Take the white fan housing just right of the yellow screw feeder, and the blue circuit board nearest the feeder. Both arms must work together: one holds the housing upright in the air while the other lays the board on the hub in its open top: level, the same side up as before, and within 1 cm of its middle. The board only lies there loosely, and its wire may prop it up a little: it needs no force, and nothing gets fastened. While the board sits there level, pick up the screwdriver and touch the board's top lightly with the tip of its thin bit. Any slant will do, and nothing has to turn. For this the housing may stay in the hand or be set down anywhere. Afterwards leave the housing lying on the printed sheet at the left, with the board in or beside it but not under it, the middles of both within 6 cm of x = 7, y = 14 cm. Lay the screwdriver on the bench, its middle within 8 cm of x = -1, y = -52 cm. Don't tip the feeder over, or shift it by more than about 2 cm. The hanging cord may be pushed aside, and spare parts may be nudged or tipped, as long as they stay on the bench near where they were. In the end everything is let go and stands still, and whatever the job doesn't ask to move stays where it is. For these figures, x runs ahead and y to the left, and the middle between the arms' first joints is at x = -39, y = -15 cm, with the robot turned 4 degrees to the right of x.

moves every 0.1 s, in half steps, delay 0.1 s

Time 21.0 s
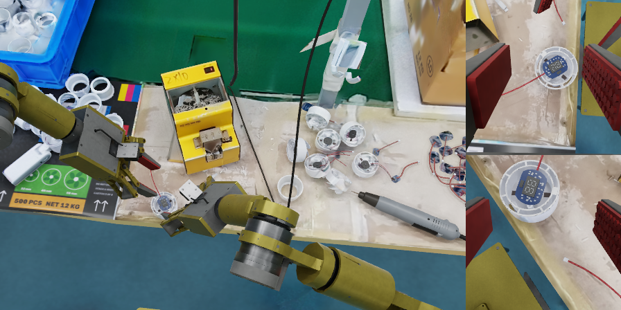C563 R475725337457584532570509570066e571690281 L460710343547588498495500400048e359669318

R602460493468530483500e524438570
R609444488472530481500e524428572
R615432483475530479500e528422567
R615424481479530478500e525420560
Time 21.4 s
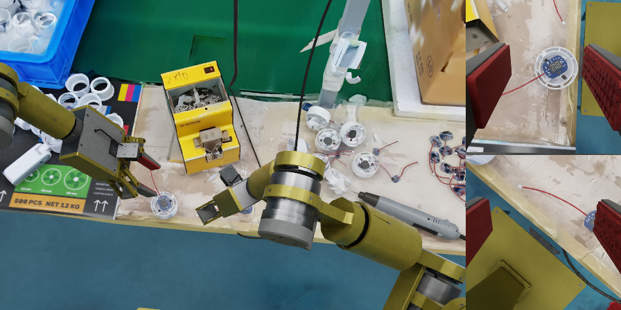C563 R499714333476595518587512549066e576676295 L460710343547588498495500400048e359669318

R607422484487526477500e522424550
R593430486492520479500e518434538
R571444490496514484500e515450527
R542466495499508492500e510470515
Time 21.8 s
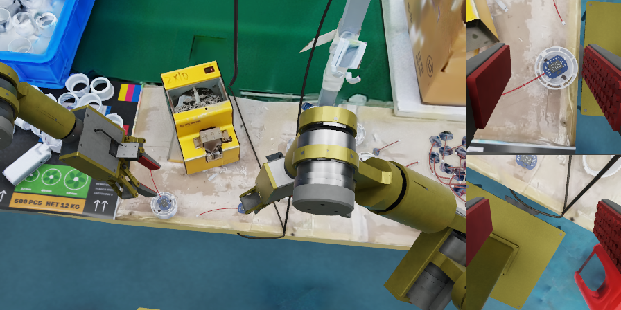C563 R520700329494599513594501533066e579663304 L460710343547588498495500400048e359669318

R514488498e503490506
hold
hold
hold
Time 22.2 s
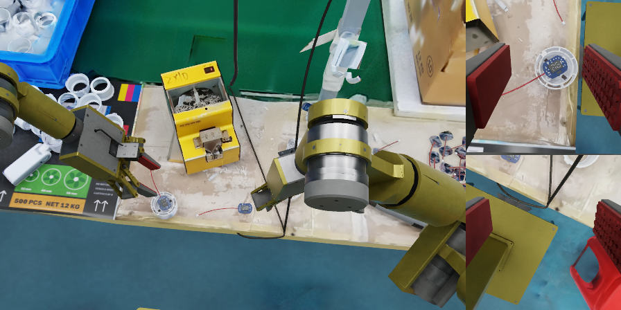C563 R522698329495599513595500532066e581661305 L460710343547588498495500400048e359669318

hold
R502500502498504502500e500502500
R507500507497516506500e506510495
R515500512495532513500e513520491
R526504519490548519500e522534483
R539508524487560524500e528542477
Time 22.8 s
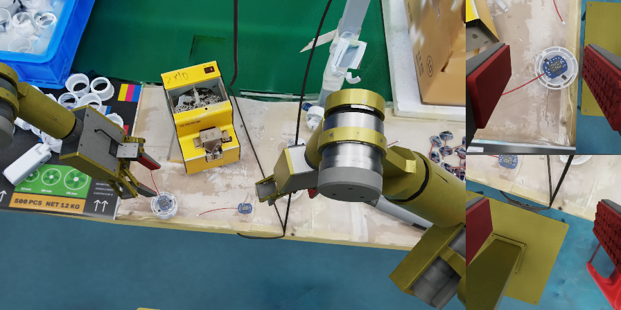C563 R525698332489599510599510509066e583665302 L460710343547588498495500400048e359669318

R553512526485572526500e531550468
R567518527481580528500e534554462
R581526525477588529500e535556456
R597534521475594525500e535556452
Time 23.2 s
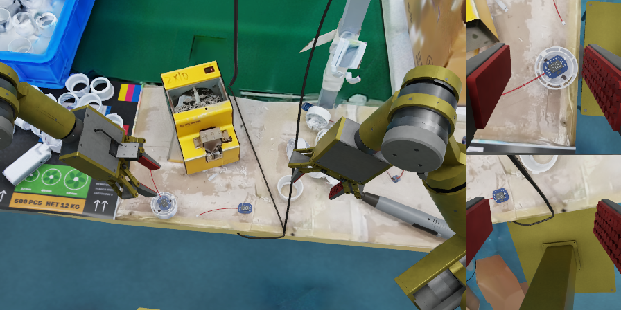C563 R539702338474596508581526448066e590676295 L460710343547588498495500400048e359669318

R606540514474594523500e533554448
R613544504474594521500e530552444
R620548493474592519500e530548442
R617548485475586515500e526542443
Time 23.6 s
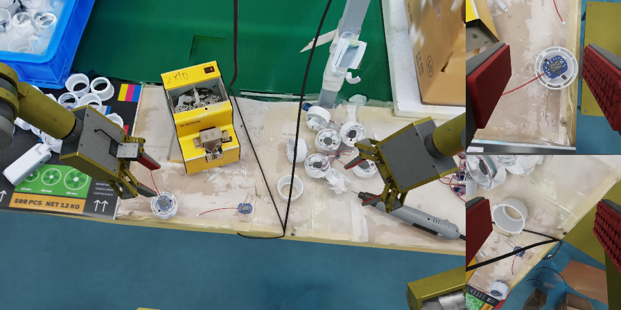C563 R563710340465593511521520404066e597686284 L460710343547588498495500400048e359669318

R610546478477580513500e523534449
R600540473479570510500e519530452
R581534471483556508500e514522462
R560524475489542505500e509516469
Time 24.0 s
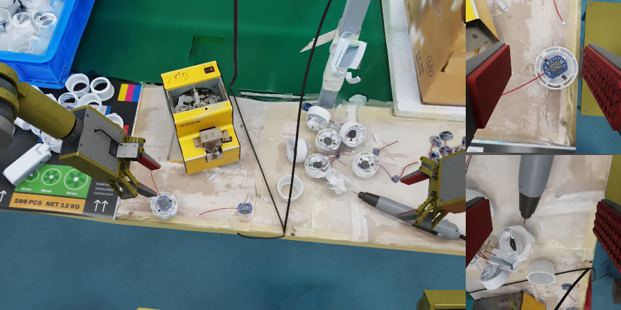C563 R584719335465592515468503405066e601693275 L460710343547588498495500400048e359669318

R534514484492524503500e506510483
R513506494498508502500e501504494
R504502500
hold
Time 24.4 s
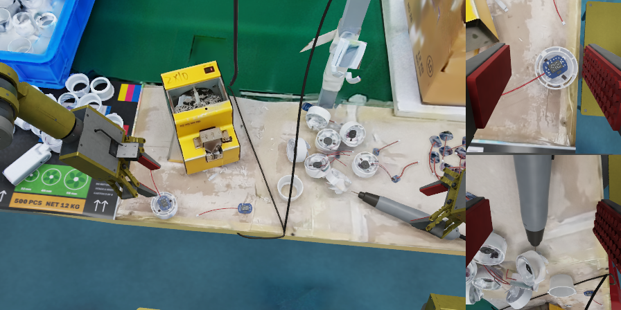C563 R589721333465592516458500409066e602695271 L460710343547588498495500400048e359669318

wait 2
R500506502500500502500 L502510500500506500500
R500512504503500506500 L502520498500512502500
R500514504503500508496 L501524494500514502507
R502516504503500508500 L504524496500516502507
